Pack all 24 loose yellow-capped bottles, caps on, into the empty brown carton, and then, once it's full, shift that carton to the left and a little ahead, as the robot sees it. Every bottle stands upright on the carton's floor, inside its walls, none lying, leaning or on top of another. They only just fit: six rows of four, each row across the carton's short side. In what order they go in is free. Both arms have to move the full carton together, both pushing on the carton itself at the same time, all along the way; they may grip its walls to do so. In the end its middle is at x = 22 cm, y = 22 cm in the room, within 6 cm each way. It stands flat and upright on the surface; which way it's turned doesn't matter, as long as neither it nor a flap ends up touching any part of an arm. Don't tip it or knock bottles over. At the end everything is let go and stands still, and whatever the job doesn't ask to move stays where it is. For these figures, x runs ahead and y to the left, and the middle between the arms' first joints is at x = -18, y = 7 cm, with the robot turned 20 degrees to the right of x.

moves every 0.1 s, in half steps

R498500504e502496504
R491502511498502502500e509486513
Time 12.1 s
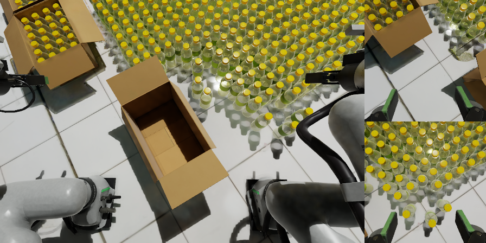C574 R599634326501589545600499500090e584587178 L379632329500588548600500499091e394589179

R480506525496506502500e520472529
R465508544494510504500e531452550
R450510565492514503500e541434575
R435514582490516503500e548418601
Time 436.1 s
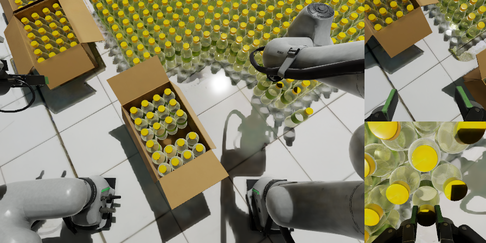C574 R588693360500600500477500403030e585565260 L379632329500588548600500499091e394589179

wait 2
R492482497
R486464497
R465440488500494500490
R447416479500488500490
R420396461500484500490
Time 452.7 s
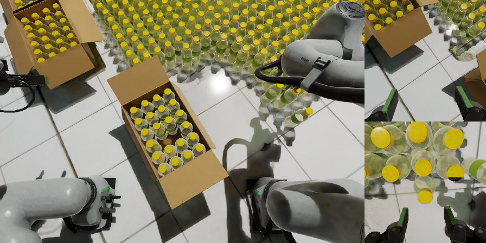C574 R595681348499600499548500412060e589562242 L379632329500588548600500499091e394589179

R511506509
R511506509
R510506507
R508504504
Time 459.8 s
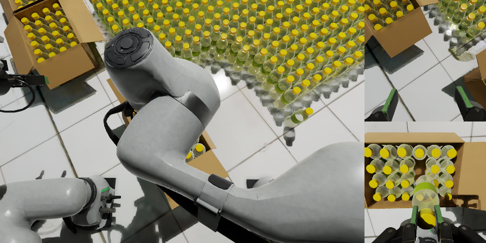C574 R480639293500600498550498414030e579562227 L379632329500588548600500499091e394589179

R457488515504506500490
R459488517504506500490
R467486520504506500490
R471486522506506500490
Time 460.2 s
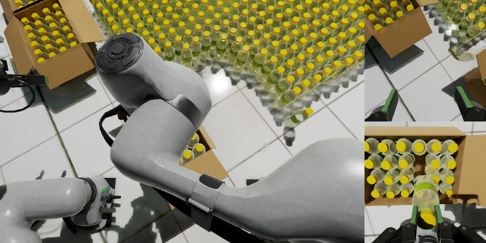C574 R477641291500600497550498414030e578562229 L379632329500588548600500499091e394589179

R473488522506506500490
R471490522506506500490
R471492520506506498490
R473492520506506498490
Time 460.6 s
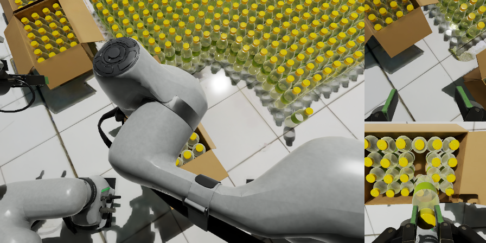C574 R475642291500600497550498414030e577562230 L379632329500588548600500499091e394589179

R477488523506506498490
R480482525506506500490
R482478527506506500490
R484478527506506500490
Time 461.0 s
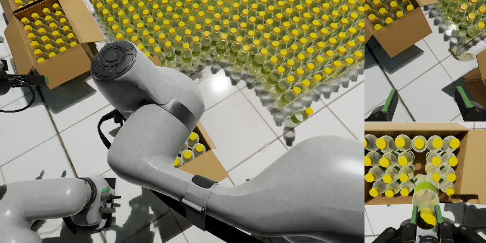C574 R474643290500600498550498413030e577562231 L379632329500588548600500499091e394589179

R484478527506506500490
R487482523504504500490
R489488517
R495494510
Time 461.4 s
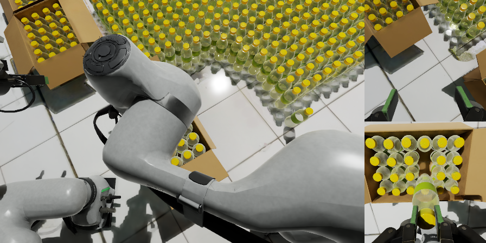C574 R472640293499600500548500412030e576562233 L379632329500588548600500499091e394589179

R502498504
R506500500
R508500499
R508498497
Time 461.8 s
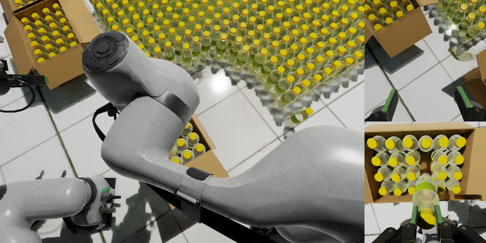C574 R471640294499600500548500412030e575562233 L379632329500588548600500499091e394589179

R506498496
R506498496
R504498498
R504498498
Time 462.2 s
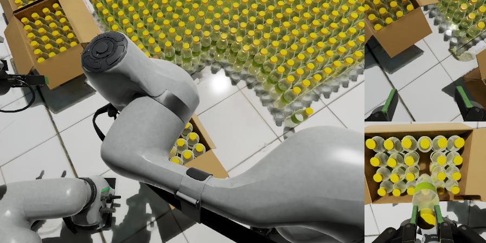C574 R472640294500600499548500412030e575562233 L379632329500588548600500499091e394589179

R504498498
hold
hold
hold
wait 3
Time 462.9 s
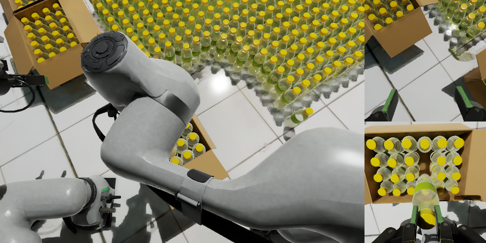C574 R472640294500600500548500412030e575562233 L379632329500588548600500499091e394589179

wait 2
R506516502
R510530505
R508550504
R502564506
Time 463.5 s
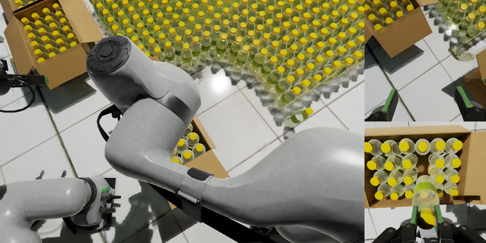C574 R474644294502600499547498412030e575562233 L379632329500588548600500499091e394589179

R496580506
R492592505
R490600503
R488606503
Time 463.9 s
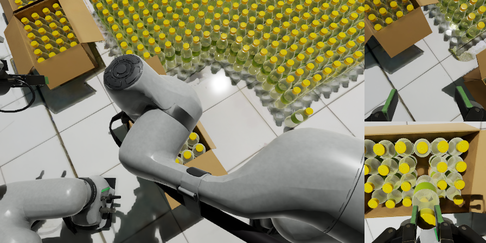C574 R475656294501600499547498412030e574562234 L379632329500588548600500499091e394589179

R486606505
R486606505
R486606505
R486604501
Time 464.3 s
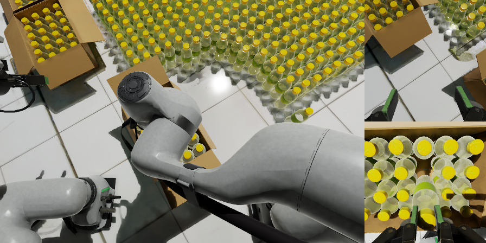C574 R475670294501600499549499413030e572562238 L379632329500588548600500499091e394589179

R486578499
R484570499
R482562499
R484556497
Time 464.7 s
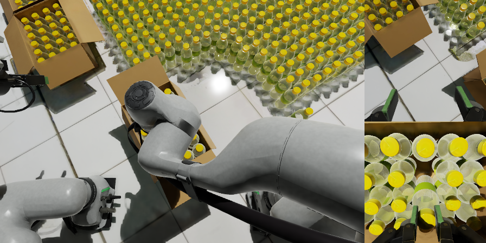C574 R475680294501600499549498413030e569563243 L379632329500588548600500499091e394589179

R484554497
R484548497
R484544499
R484536497
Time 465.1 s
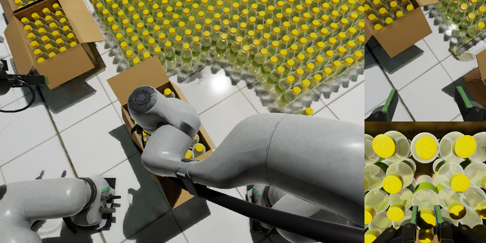C574 R475685295501600499549498413030e567564246 L379632329500588548600500499091e394589179

R484532497
R484530497
R484530497
R484530497
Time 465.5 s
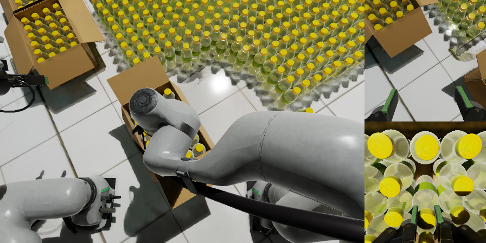C574 R475688295501600499549498413030e566564247 L379632329500588548600500499091e394589179

R484528497
R484522497
R484518497
R484514497
